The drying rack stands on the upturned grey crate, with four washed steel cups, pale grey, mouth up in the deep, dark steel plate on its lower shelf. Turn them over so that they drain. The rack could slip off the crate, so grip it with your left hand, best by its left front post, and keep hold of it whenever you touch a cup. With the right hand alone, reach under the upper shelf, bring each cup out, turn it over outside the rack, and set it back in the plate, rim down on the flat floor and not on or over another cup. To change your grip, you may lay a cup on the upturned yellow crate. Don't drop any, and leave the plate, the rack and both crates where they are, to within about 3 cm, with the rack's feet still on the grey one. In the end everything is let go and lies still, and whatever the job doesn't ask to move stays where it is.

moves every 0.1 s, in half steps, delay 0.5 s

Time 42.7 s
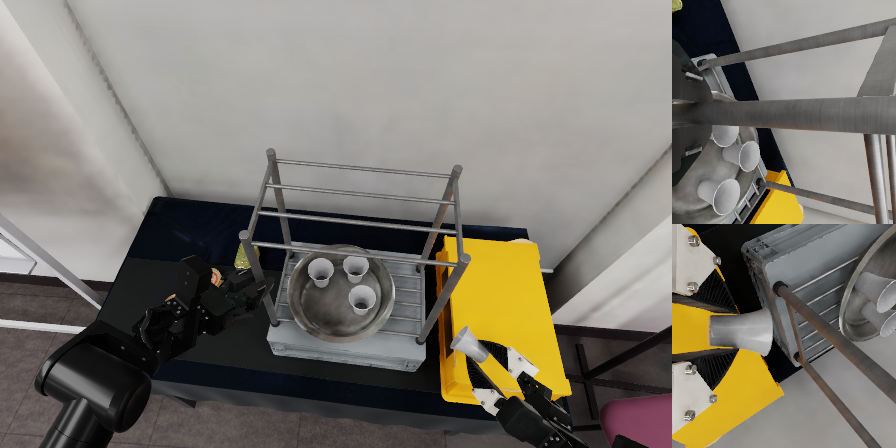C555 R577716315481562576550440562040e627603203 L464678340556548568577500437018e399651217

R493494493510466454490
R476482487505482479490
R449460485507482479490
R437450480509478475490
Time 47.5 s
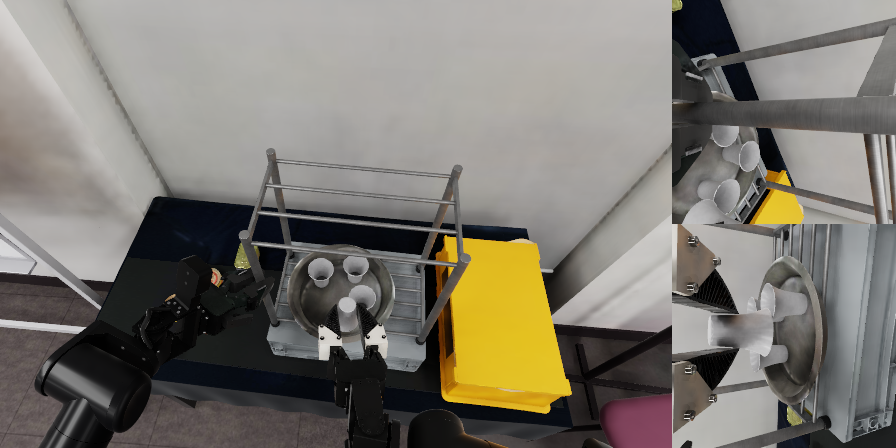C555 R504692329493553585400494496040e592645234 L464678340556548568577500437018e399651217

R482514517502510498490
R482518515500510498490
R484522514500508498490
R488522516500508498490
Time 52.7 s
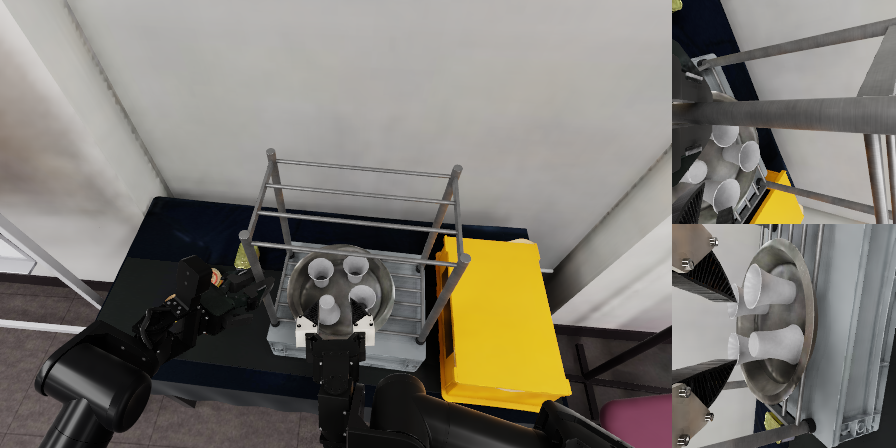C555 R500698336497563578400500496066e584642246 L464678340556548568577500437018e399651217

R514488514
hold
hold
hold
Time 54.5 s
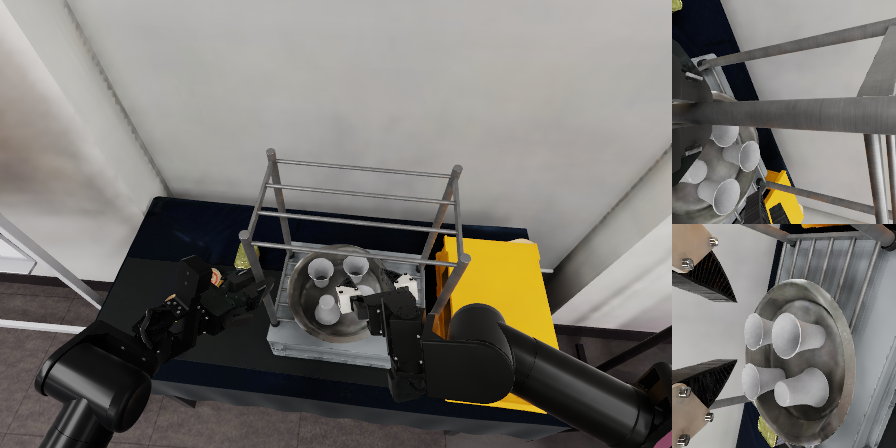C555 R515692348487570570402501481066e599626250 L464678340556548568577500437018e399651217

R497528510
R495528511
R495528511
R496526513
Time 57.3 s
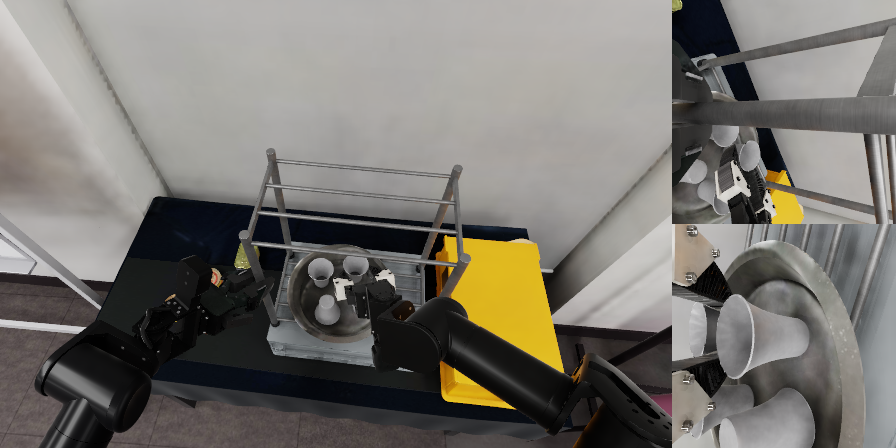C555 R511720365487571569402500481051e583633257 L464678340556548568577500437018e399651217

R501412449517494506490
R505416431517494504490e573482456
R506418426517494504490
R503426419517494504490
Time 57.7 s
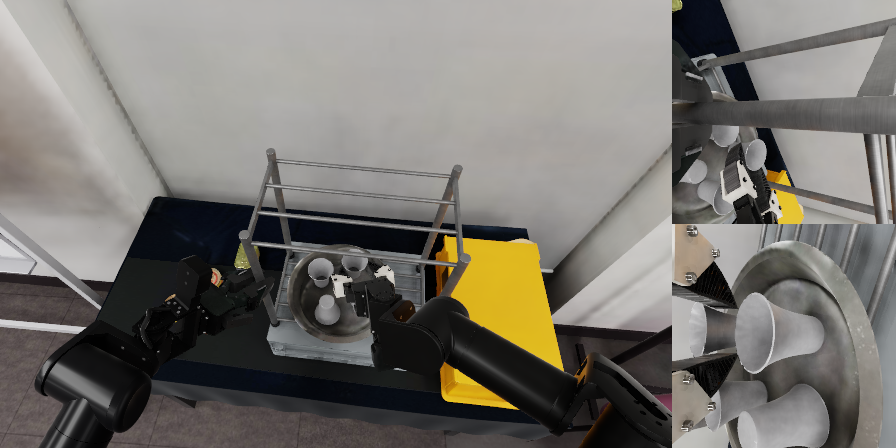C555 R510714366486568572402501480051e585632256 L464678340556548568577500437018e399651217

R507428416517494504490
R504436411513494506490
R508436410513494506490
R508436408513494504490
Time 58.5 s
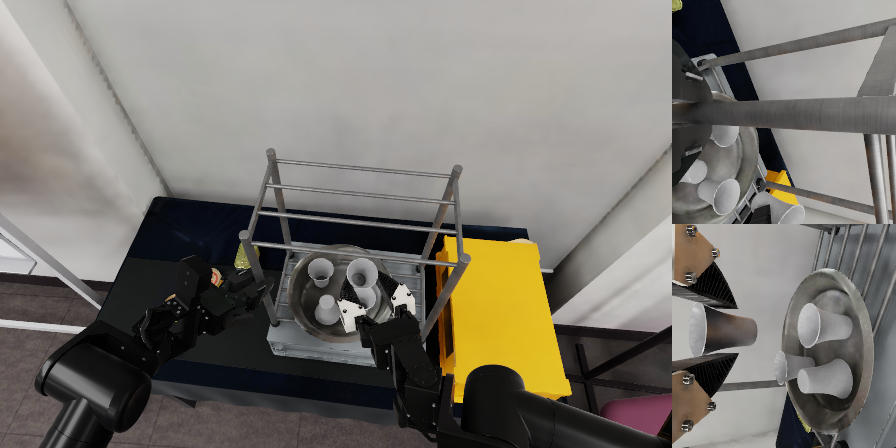C555 R511681341477547585404500473051e608626238 L464678340556548568577500437018e399651217

R509446406511496505490
R505462423506496503490
R504474441503496504490
R504488469
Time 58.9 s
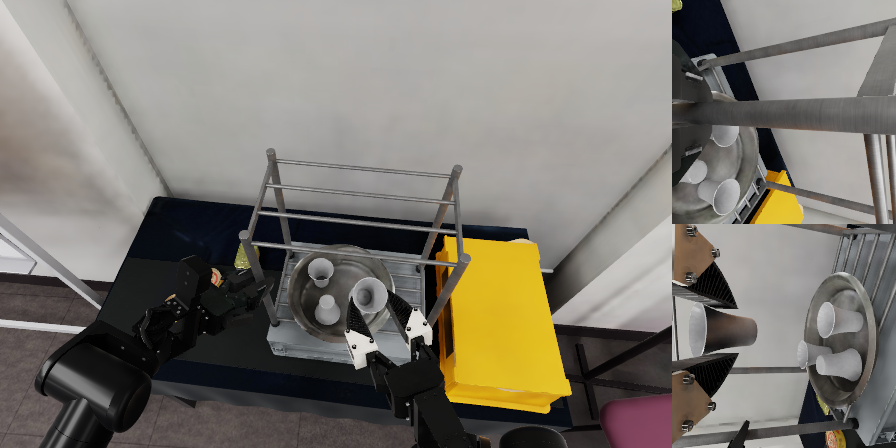C555 R513667323472537589405501469051e617620225 L464678340556548568577500437018e399651217

R502498488
hold
hold
hold
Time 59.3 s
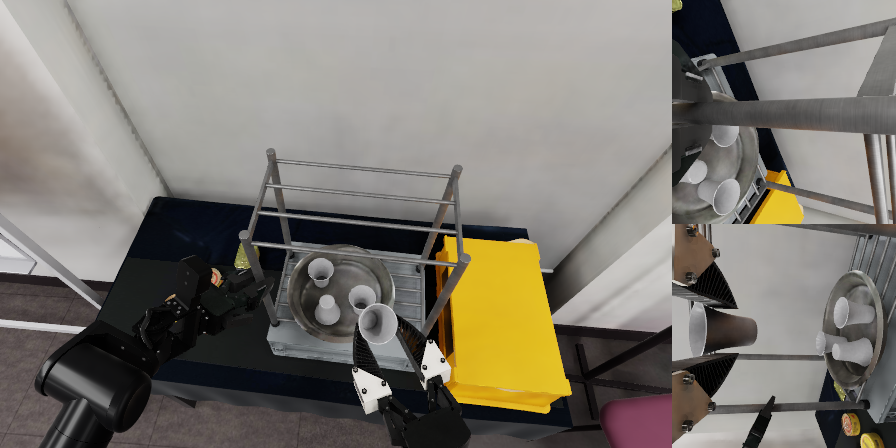C555 R514656308468529590406501466051e623614214 L464678340556548568577500437018e399651217

R508520501497500496490e502498500
R536580511486498486490e504486499
R584654523470500474490e510470497
R646696530461506467490e513458492
R696700528455512468490e514450486
R733678518452520476490e513448480
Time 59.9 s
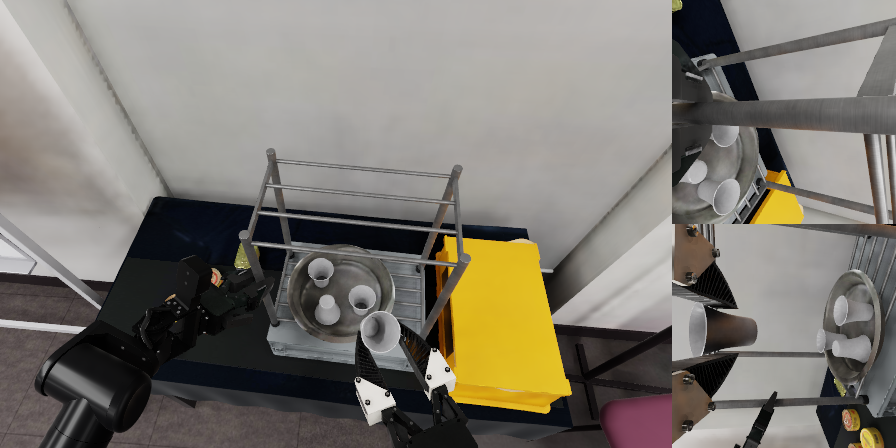C555 R515656305467529590406500465051e624611212 L464678340556548568577500437018e399651217

R740632511456528488490e511450476
R719586506465532495490e507460475
R673546507476530501490e505472479
R606518506488520502490e502482486
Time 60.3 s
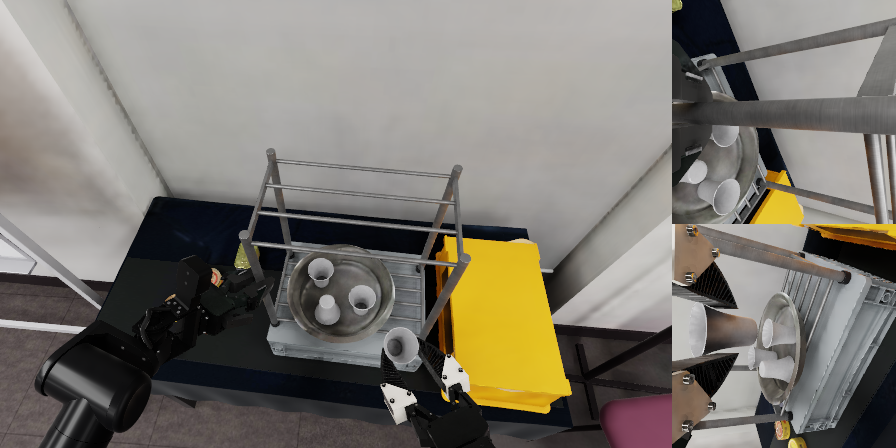C555 R533689307473555579407506464051e626606210 L464678340556548568577500437018e399651217

R549502507498508498490e501492494
R510500503
hold
hold
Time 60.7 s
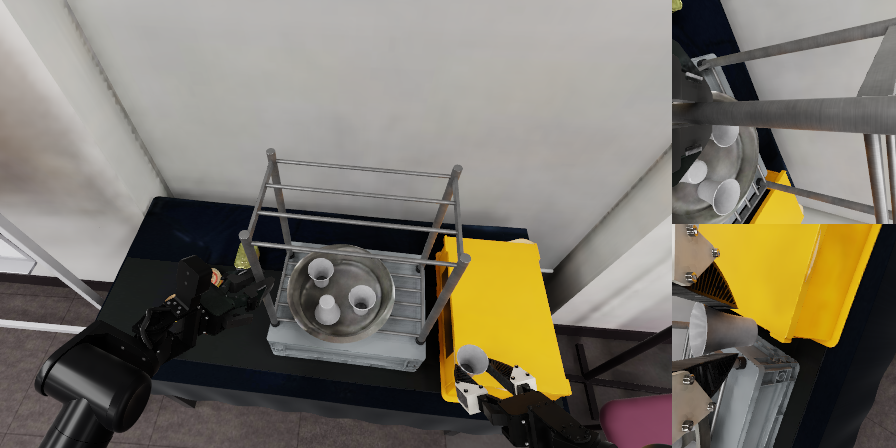C555 R574716305489579560402502480052e628597206 L464678340556548568577500437018e399651217

hold
hold
hold
R502504502490500499490
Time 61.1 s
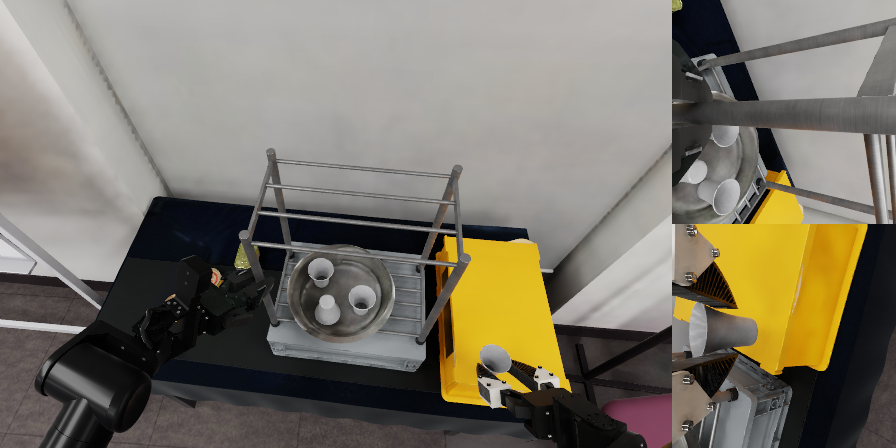C555 R583717306492581558401501485052e628596205 L464678340556548568577500437018e399651217

R501508504480500499490
R499502520475500495490
R498502527473500494490
R494502531471498494490
R496504529471498496490
R498506529471500496490
R499512524469500494490
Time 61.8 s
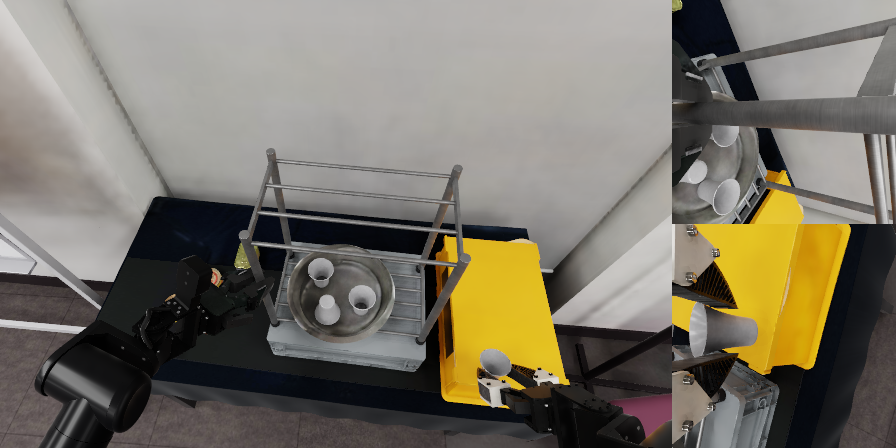C555 R584720304493587548401500486052e627597210 L464678340556548568577500437018e399651217

R495514525473500494490
R495518523475500495490
R498520514481500497490
R497520510490500497490
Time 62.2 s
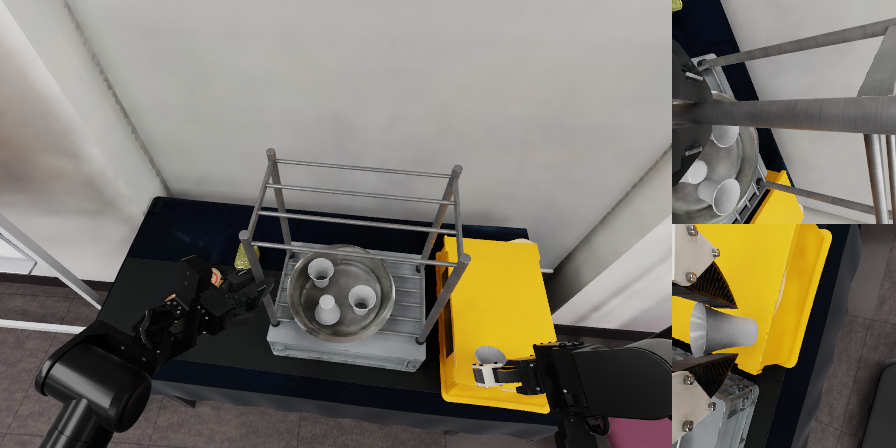C555 R584722305496596526401500486052e623601227 L464678340556548568577500437018e399651217

R495520511
R496520517
R494520517
R496520515
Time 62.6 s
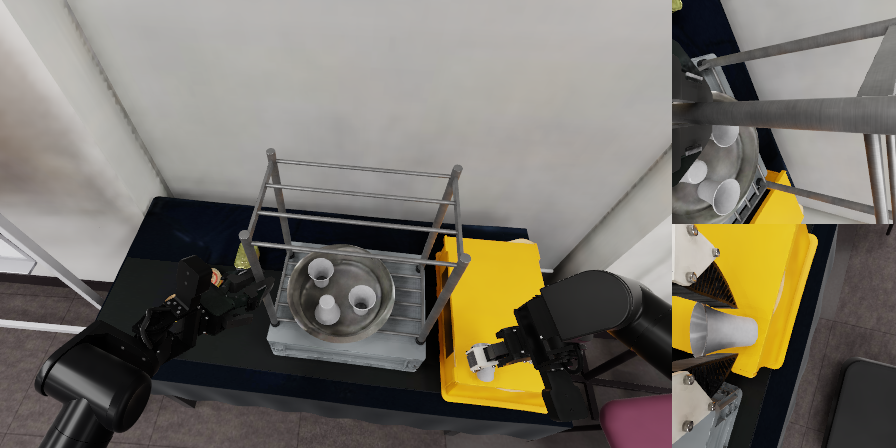C555 R584726308500600507401501486052e614605245 L464678340556548568577500437018e399651217

R495522511
R495522511
R496516503510500503516
R498508498523500505516
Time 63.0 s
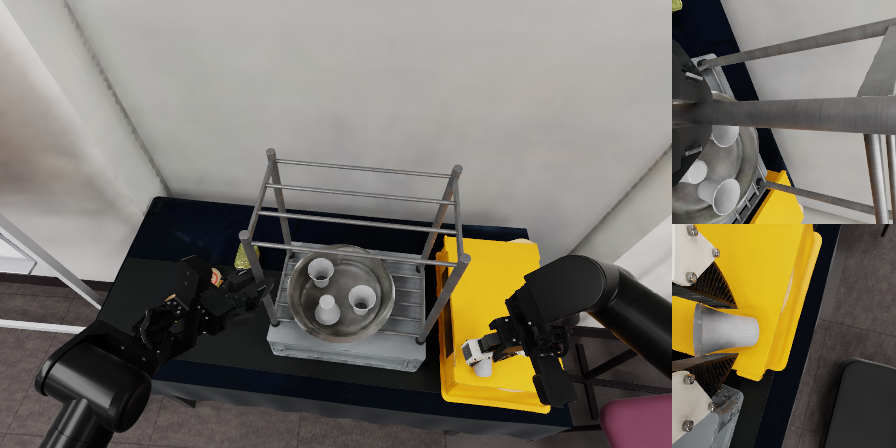C555 R583729312501600504401501486051e609606251 L464678340556548568577500437018e399651217

R502502486531500506515
R500500484537500507508
R497502478537498507500
R494504473535498507500
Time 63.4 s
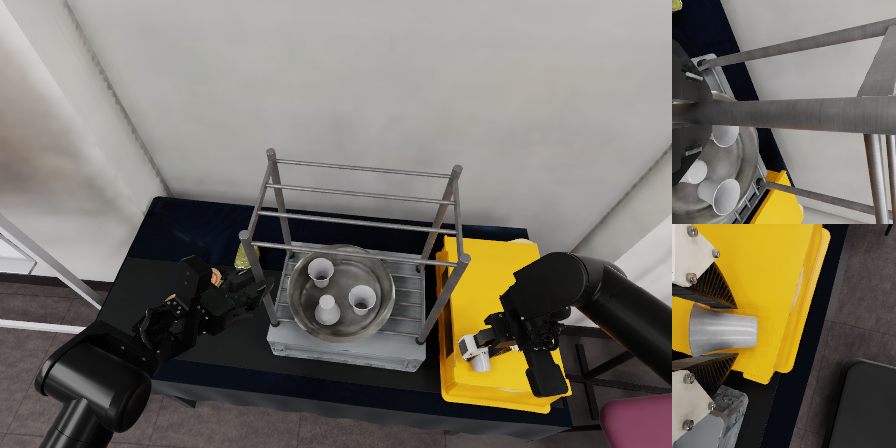C555 R583732315500600506401501486051e607608252 L464678340556548568577500437018e399651217

R492506473535500507500
R494508471533500508500
R494512469533500508500
R496512470535500507500
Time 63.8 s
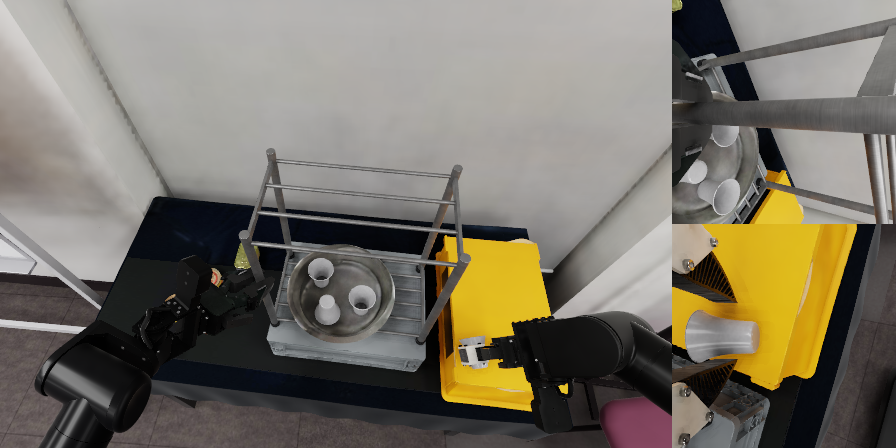C555 R584732317497595531401502486065e618607235 L464678340556548568577500437018e399651217

R495516466527500508500
R500520468521500505500
R505516481510500503460
R500518484500500502460
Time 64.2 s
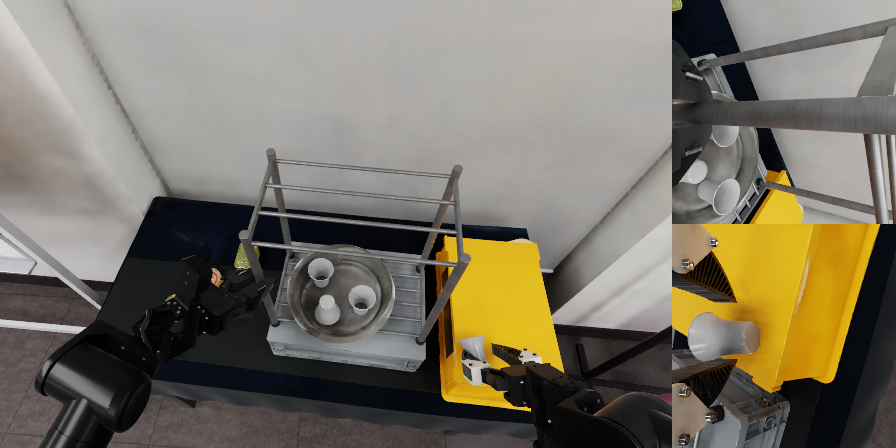C555 R583730318493581558401502486066e624607218 L464678340556548568577500437018e399651217

R497506496498500500460
R496502499500500500460
R495502497500500500463
R495502497498500500463
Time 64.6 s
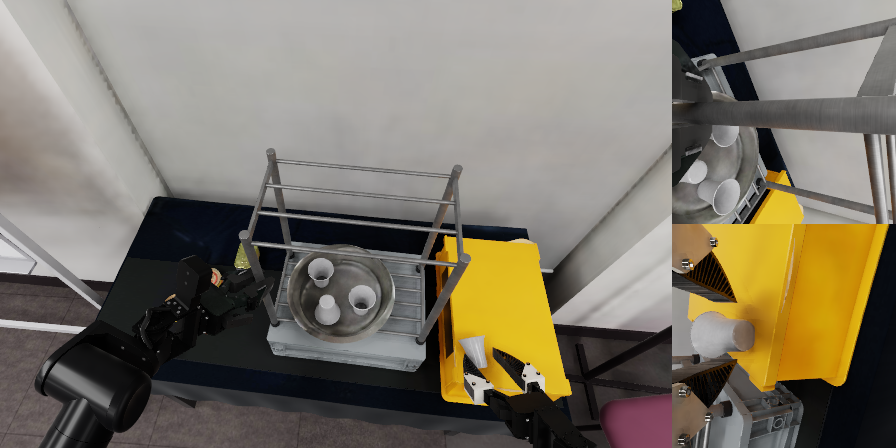C555 R583731315490567573401501485062e625609212 L464678340556548568577500437018e399651217

R498492498498500500463
R498484498
R496466501503502504490
R493450505505502507490
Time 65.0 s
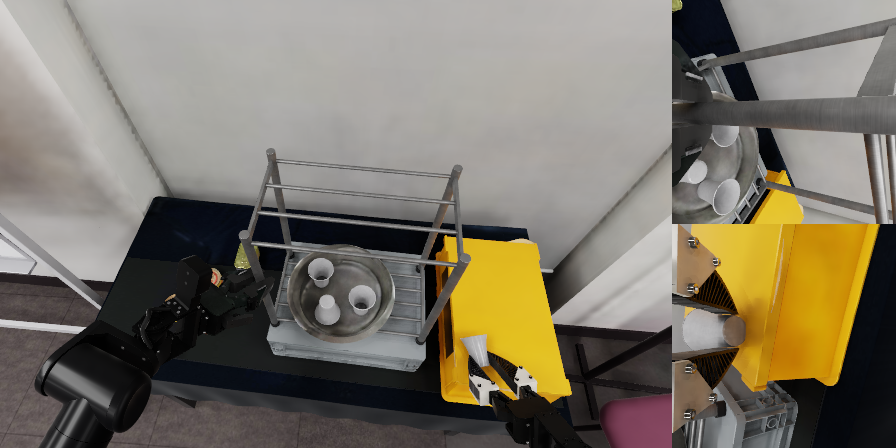C555 R583732314490567574401501486039e625610212 L464678340556548568577500437018e399651217

R485440506506504513490
R479434509508504517490
R479446507508502515490
R486464504504502514490
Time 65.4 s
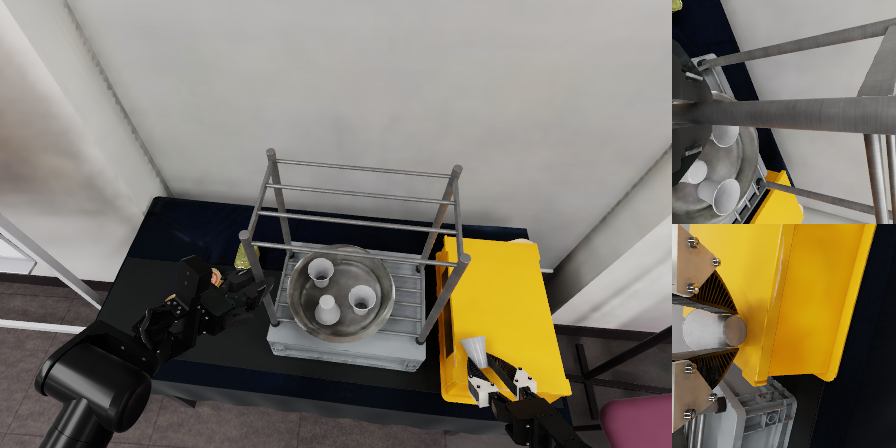C555 R582730313489568573401500485039e625608211 L464678340556548568577500437018e399651217

R494482501501502508490
R501490504
R501494504
R503496504
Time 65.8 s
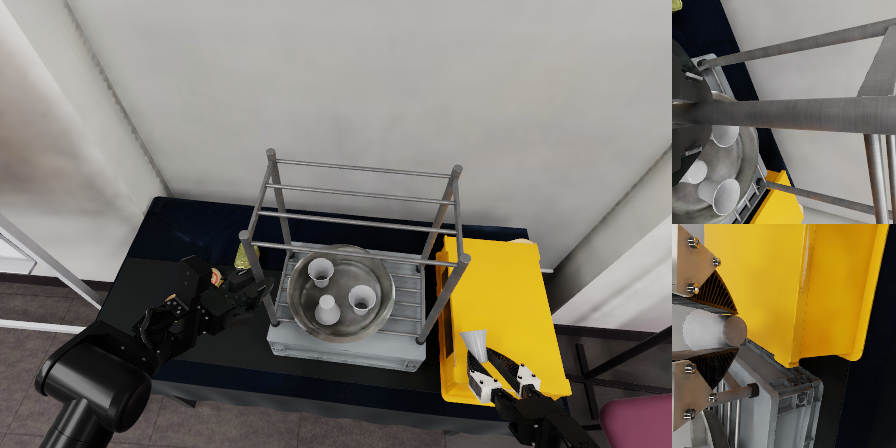C555 R578720314484564576401491487039e626604207 L464678340556548568577500437018e399651217

R503496504
R501496504
R500496502
hold
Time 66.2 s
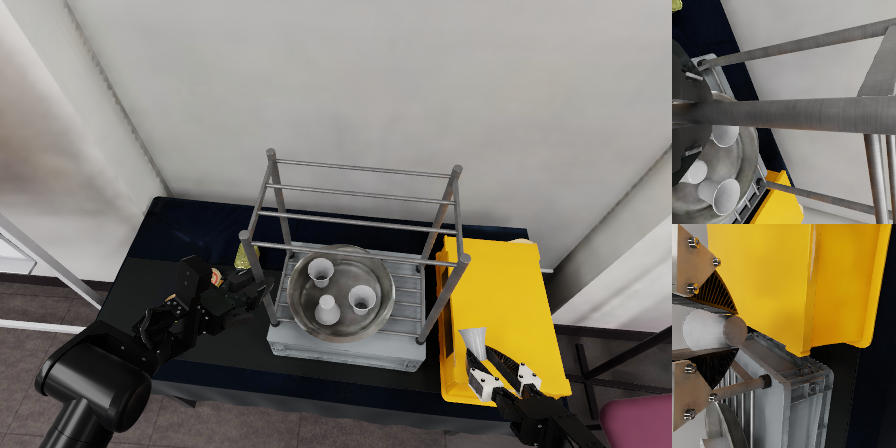C555 R577717314482562576402486488039e627602206 L464678340556548568577500437018e399651217

hold
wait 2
R502500500495518521490
R500500500490534542490
R496500499487550564490
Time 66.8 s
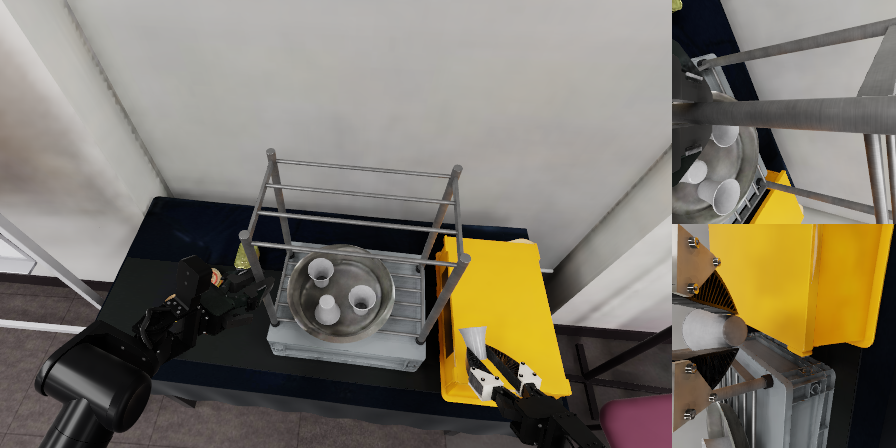C555 R577716314482562576402486488039e627602206 L464678340556548568577500437018e399651217

R492500499483562579490
R490502497481564583490
R486498500481564585490
R490496501483562581490
R492492503490538548490
R494492503489540550490
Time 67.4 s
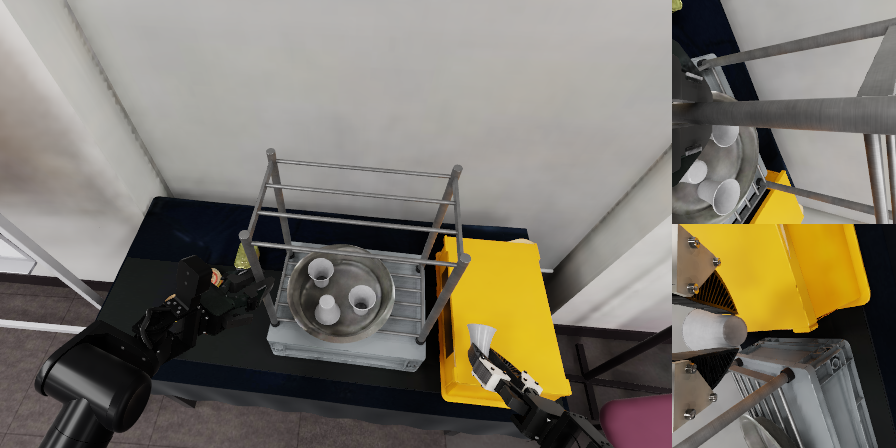C555 R579716314483563576420446527039e627603206 L464678340556548568577500437018e399651217

R494496503485554569490
R497492506487556570490
R486482500492534544490
R471472492495514519490
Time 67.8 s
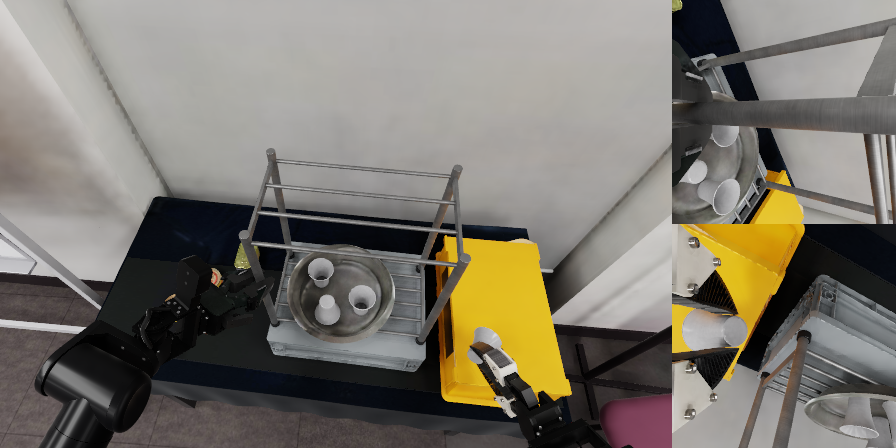C555 R578717314482563576470423557039e627603206 L464678340556548568577500437018e399651217

R437452482493512523490
R418436479492516529490
R411428484492516531490
R408428489492516531490
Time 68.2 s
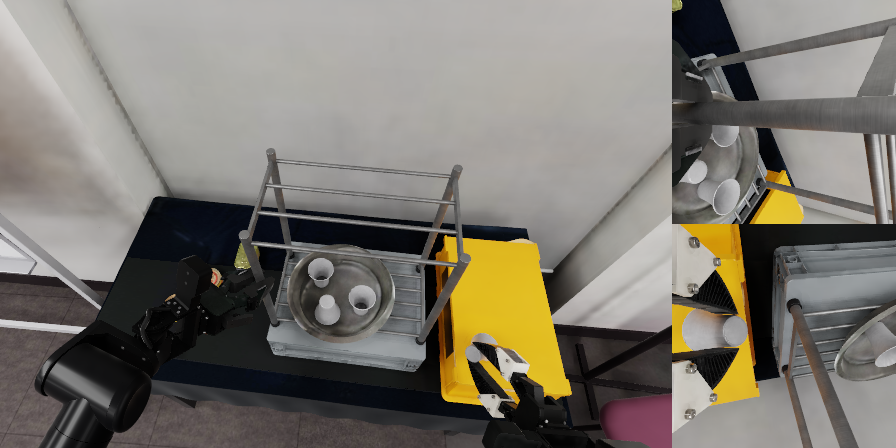C555 R576716314481562576527429565039e627601205 L464678340556548568577500437018e399651217

R409426496492516529490
R407424501494514529490
R415430514498512527490
R428442520497510523490
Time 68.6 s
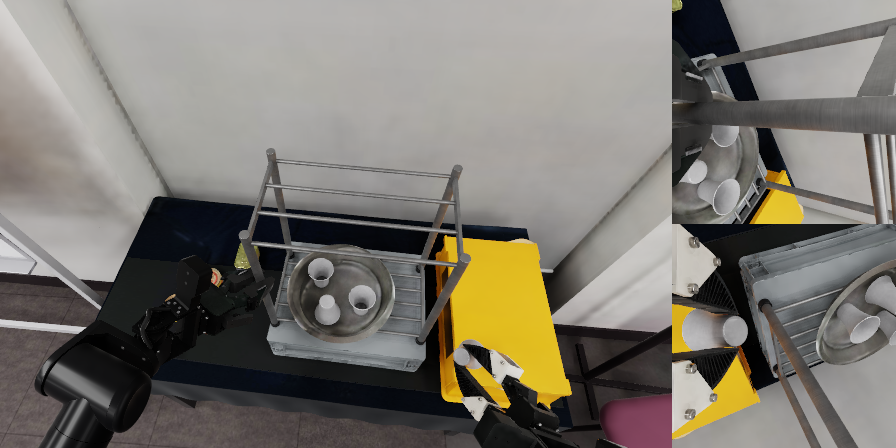C555 R565708309479564573547441565039e627598204 L464678340556548568577500437018e399651217

R450460521498508514490
R465470521501506510490
R472480518501506508490
R474484518499506508490
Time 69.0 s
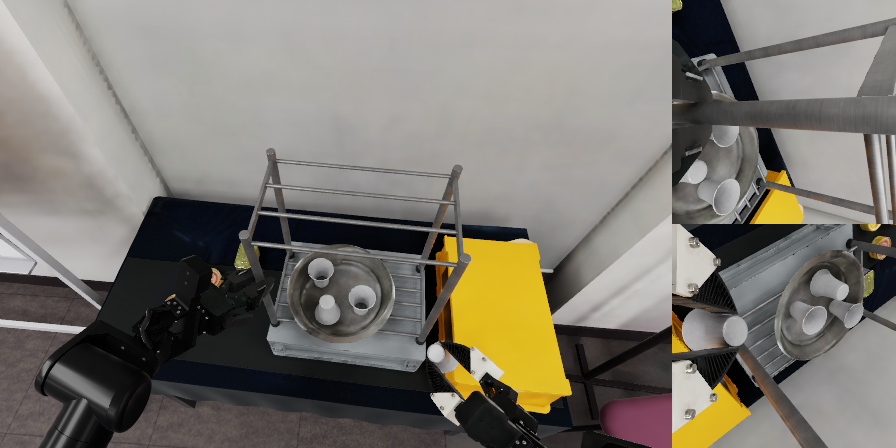C555 R548695307475565572566458562039e628598206 L464678340556548568577500437018e399651217

R475484522499504508490
R477486525499506508490
R480488527499508506490
R479490525499506506490
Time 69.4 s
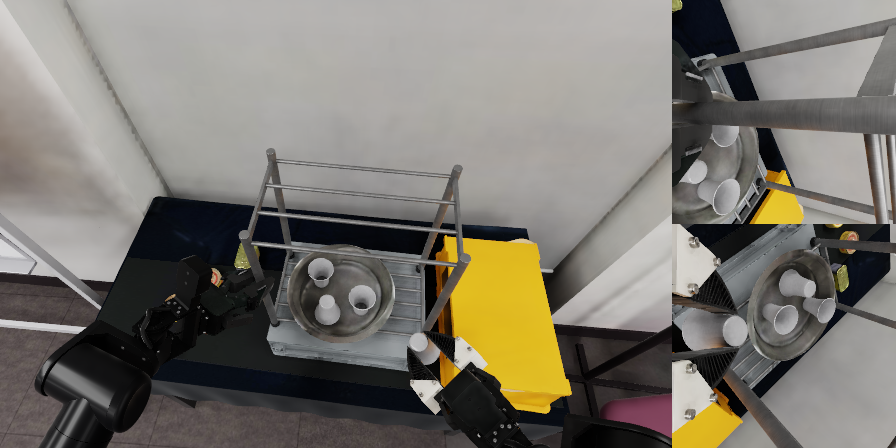C555 R539689310473564572574466558039e627601211 L464678340556548568577500437018e399651217

R480490527499506508490
R482492529499508506490
R482494531501508506490
R480494531501506506490
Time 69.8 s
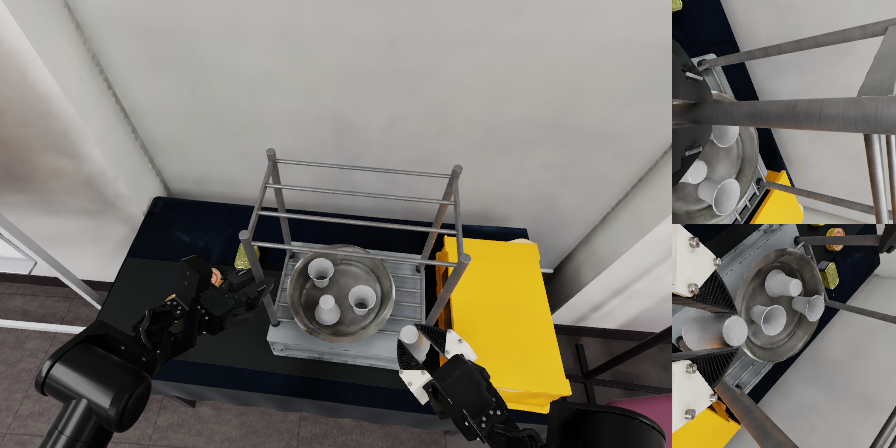C555 R535687313472564572578472555039e626604215 L464678340556548568577500437018e399651217

R484498528499508506490
R484498530499508506490
R484498532499508506490
R486498530499506506490
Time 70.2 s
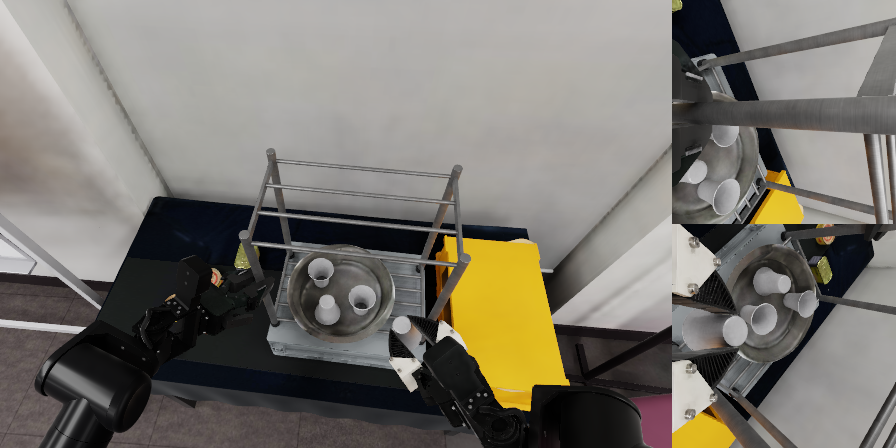C555 R531686317473564572582476552039e624608220 L464678340556548568577500437018e399651217

R486498530499506506490
R488500530499508506490
R487500534501508506490
R488500530501506504490
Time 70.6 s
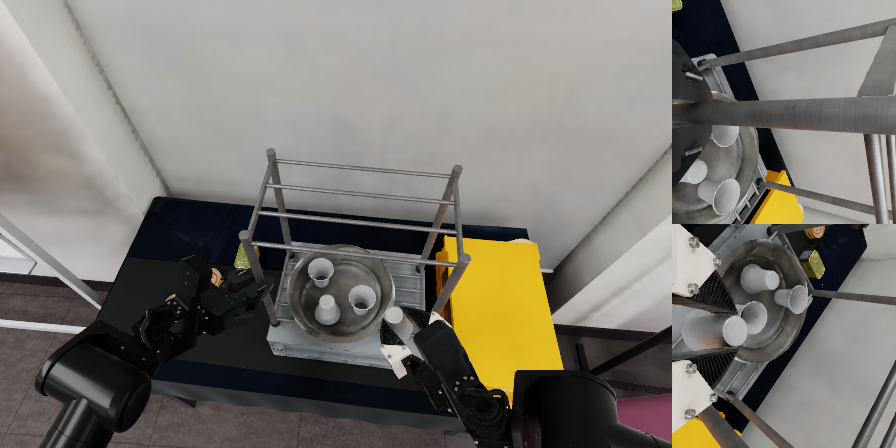C555 R528686322474564572586481548039e621611226 L464678340556548568577500437018e399651217

R488502528501508504490
R488500530501508506490
R484502530499508506490
R488504528499506504490
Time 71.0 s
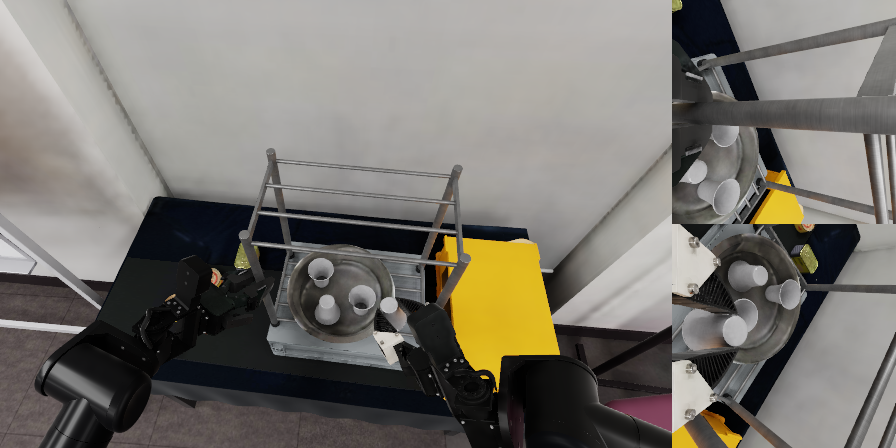C555 R526686328475564572589485544039e618614230 L464678340556548568577500437018e399651217

R486502528503506506490
R488502530503508506490
R488506528501508506490
R487504526501506506490
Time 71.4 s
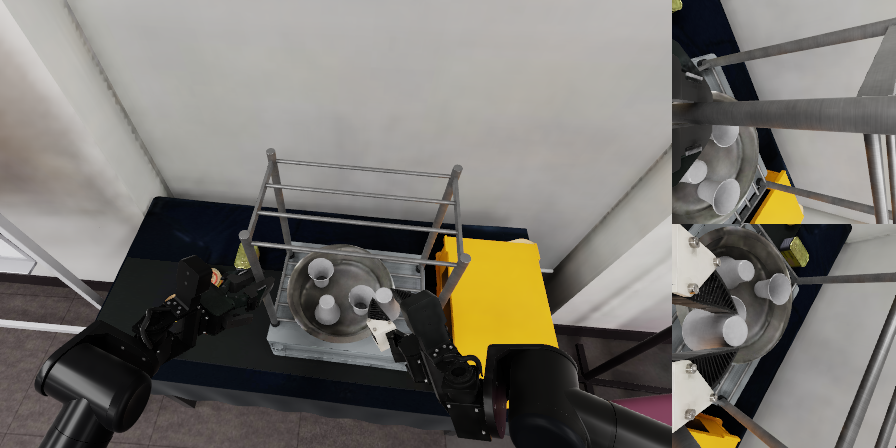C555 R524687333477564573591488539039e615617234 L464678340556548568577500437018e399651217

R490502528503508504490
R488502528505508505490
R484504528507506505490
R487508524505506505490
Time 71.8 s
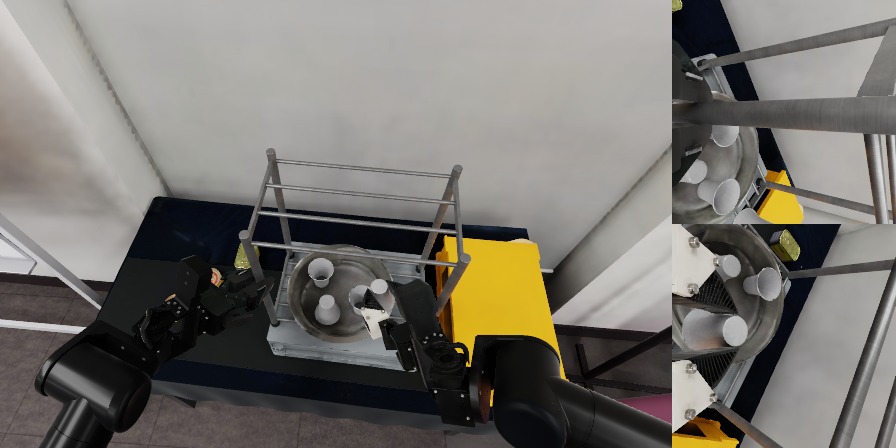C555 R521688338478563575593491535039e612621237 L464678340556548568577500437018e399651217

R487508522505506505490
R487506524505508505490
R487508524507508505490
R485508524509506505490
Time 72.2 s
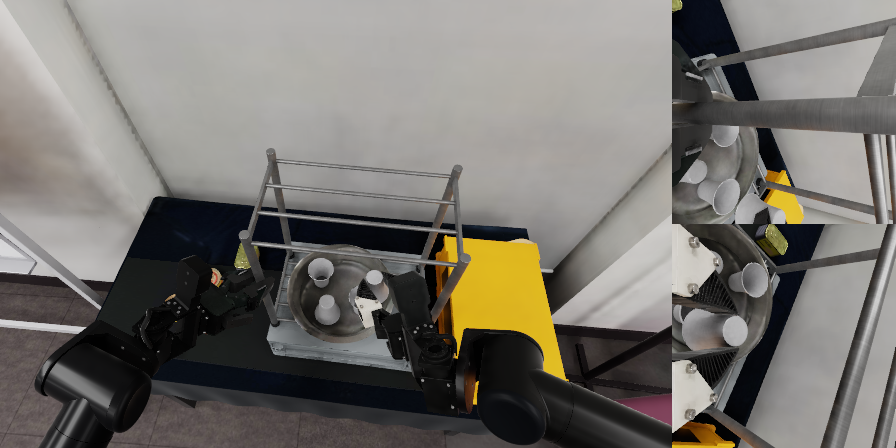C555 R519688344480560578595493530039e609624240 L464678340556548568577500437018e399651217

R487510522508506503490
R485510522510506503490
R485510522513506504490
R487514520511506505490
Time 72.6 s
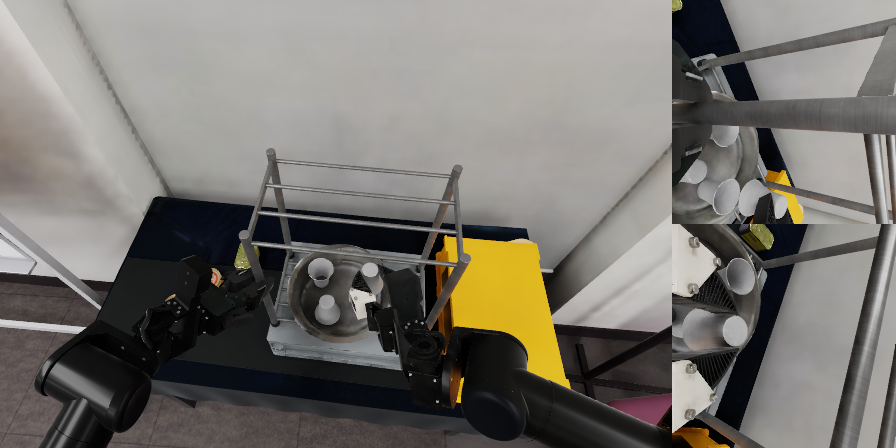C555 R517688349481556581597495525039e605628241 L464678340556548568577500437018e399651217

R486520518506506503490
R487522520506506503490
R489520522506504503490
R490522517505504503490
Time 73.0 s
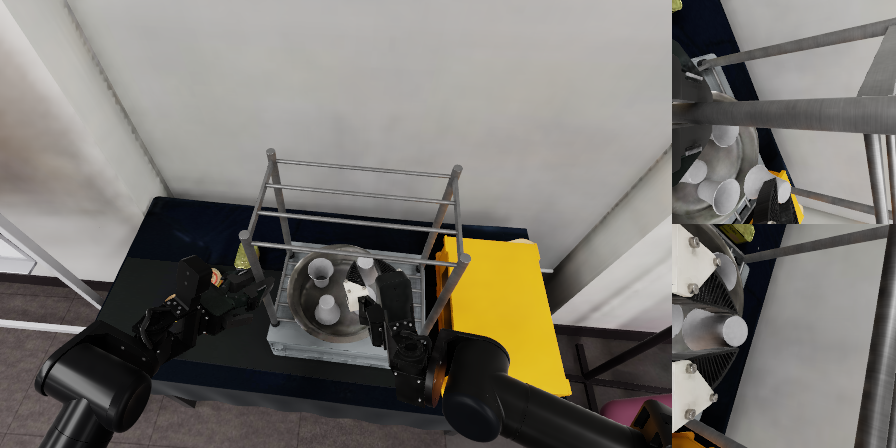C555 R515688355484548586598496521039e601632242 L464678340556548568577500437018e399651217

R492524515
R491528511498502500490
R493530511496502501490
R493524511
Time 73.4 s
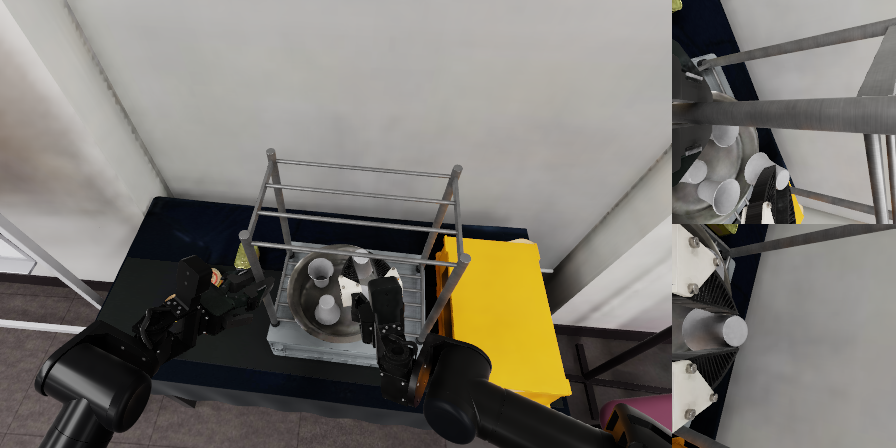C555 R513691359486542590599497517039e596637242 L464678340556548568577500437018e399651217

R497524508494500501490
R499528506490500501490
R499524508492500501490
R499520508494498499490
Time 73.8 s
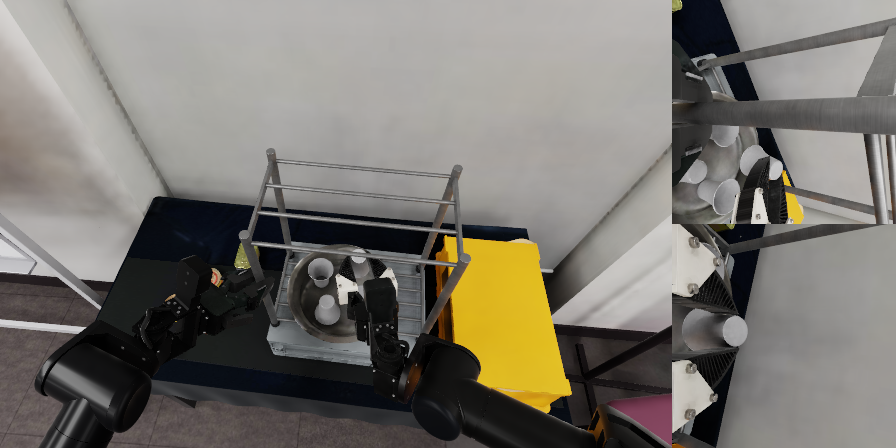C555 R512696362488542590599498515039e592640243 L464678340556548568577500437018e399651217

R499512506
R501510506496500501490
R499514504494500501490
R499516506
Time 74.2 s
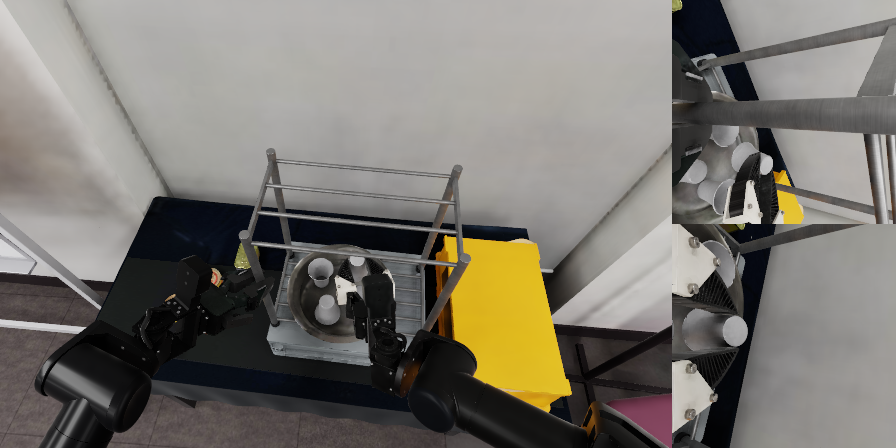C555 R511702363487546588599499515039e590640244 L464678340556548568577500437018e399651217

R499512506496500501490
R499514504496500501490
R499510506496500499490
R499510504
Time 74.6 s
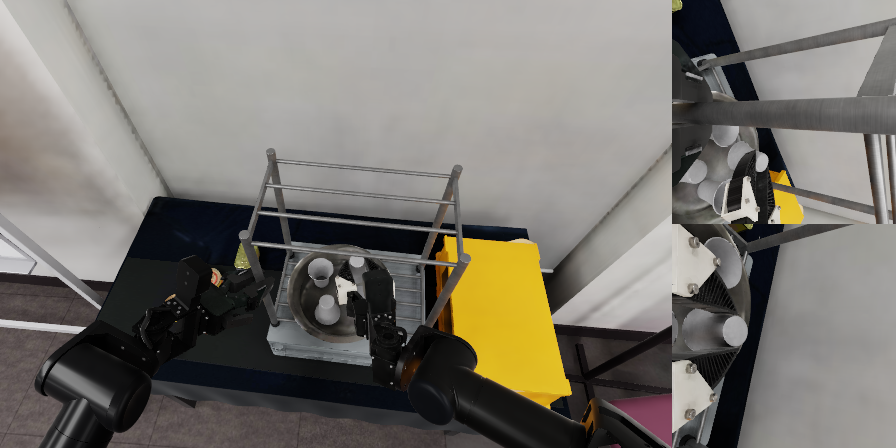C555 R511706364487550585599500516039e589640245 L464678340556548568577500437018e399651217

R499506506498500500490
R499508504
R499506504
R496506503498500500490
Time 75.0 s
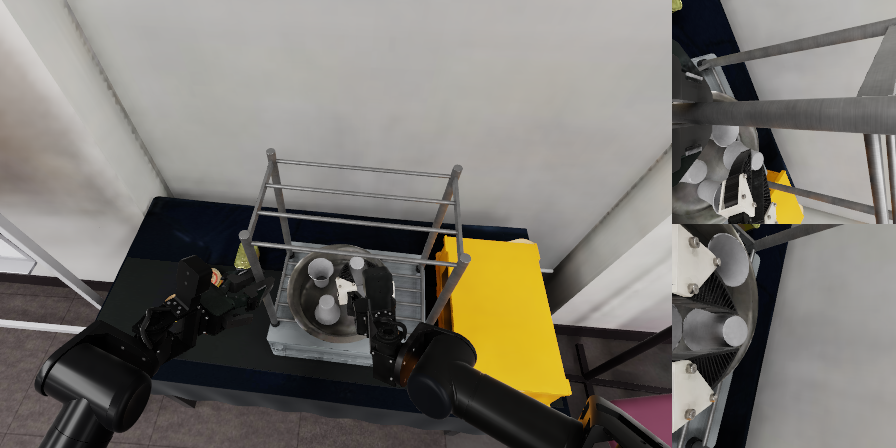C555 R512709364487553584599500516039e588640246 L464678340556548568577500437018e399651217

R496506501
R498506502
R498506502498500500490
R498508502
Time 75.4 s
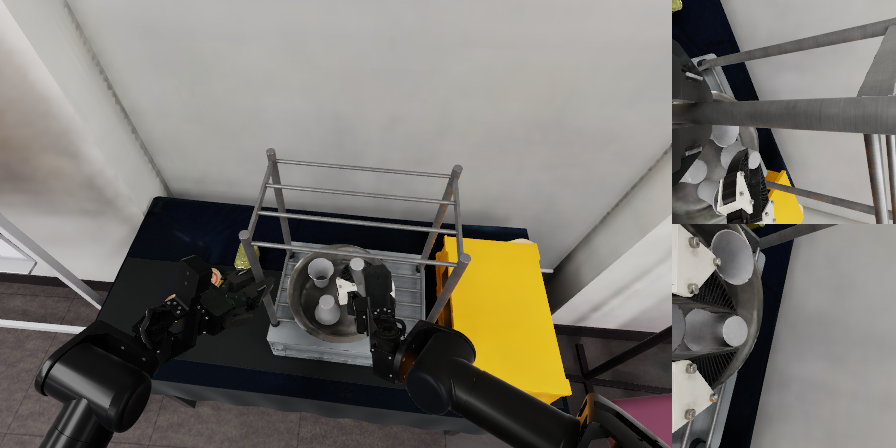C555 R512711365487555583599500516039e587640246 L464678340556548568577500437018e399651217

R496506503
R499506504498500500490
R498506502
R499506504
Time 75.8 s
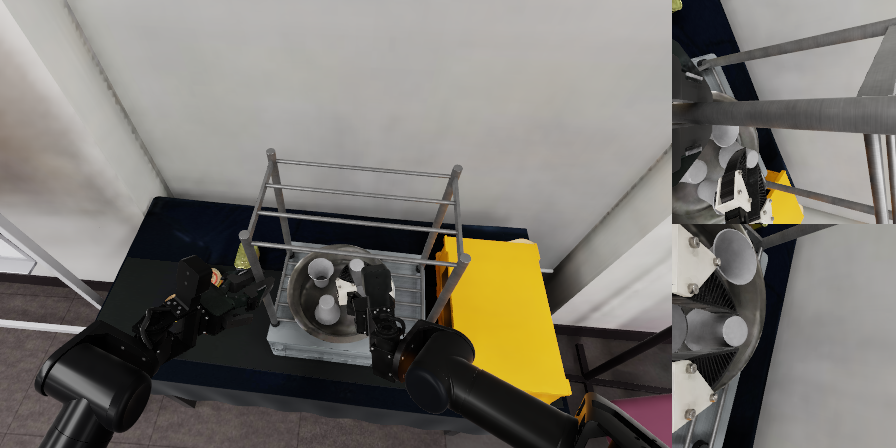C555 R512713365487556582599500516039e586640247 L464678340556548568577500437018e399651217

R496504503498500500490
hold
R498498502
hold
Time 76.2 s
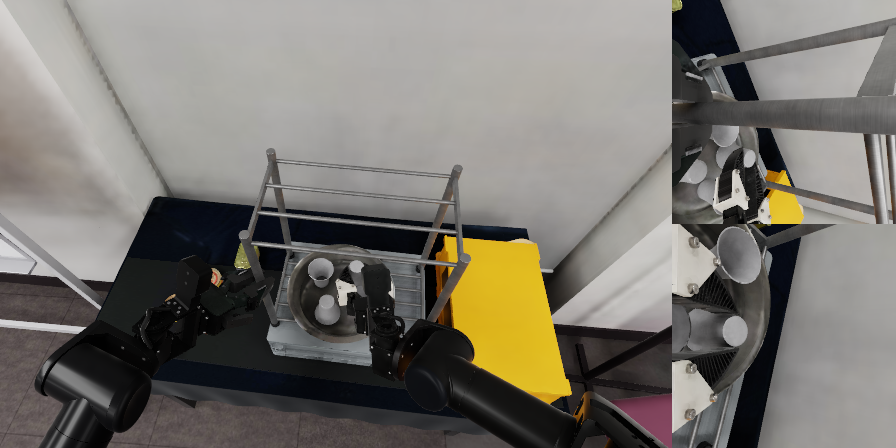C555 R512715365487557581599500516039e586640247 L464678340556548568577500437018e399651217

hold
hold
R498500502502500500518
R500500502500500500518
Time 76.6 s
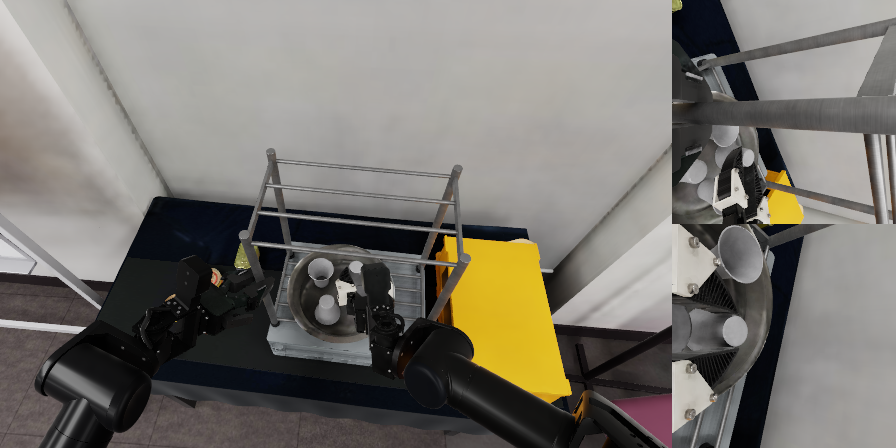C555 R511716365486558580599501516039e585640247 L464678340556548568577500437018e399651217

R501492492500500500515
R500480486502500500508
R504462469504500499514
R508452455502498500513
R507458451500496502510
R510466454500496500505
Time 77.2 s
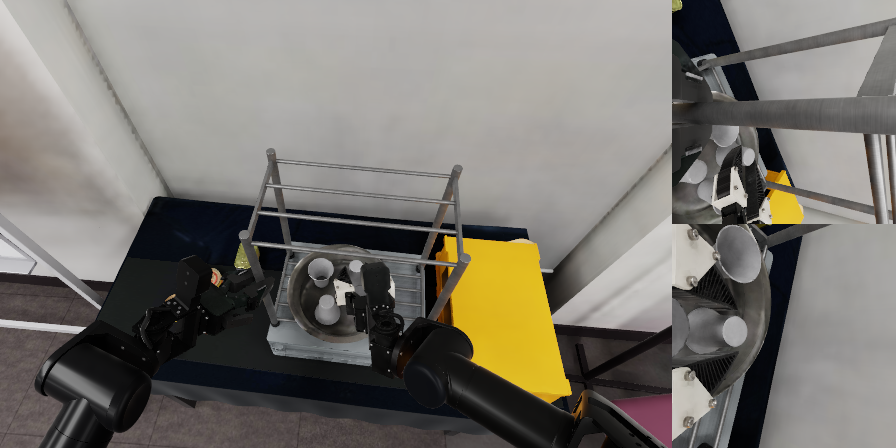C555 R511715365487558580599501516050e586640247 L464678340556548568577500437018e399651217

R509480460500496500500
R506486469500496500500
R508492473498496498500
R508494473498494498500
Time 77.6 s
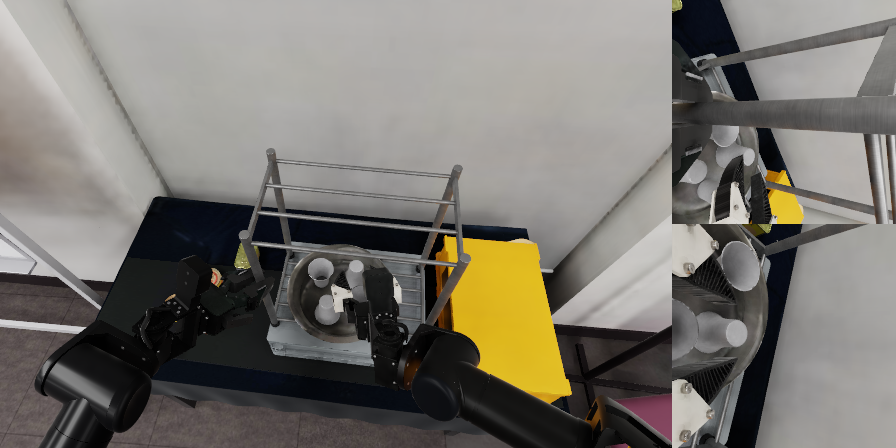C555 R512707359486557581599500517063e591639244 L464678340556548568577500437018e399651217

R511494474498494500500
R510498472498494500500
R510502470496494499500
R508506469496494499500
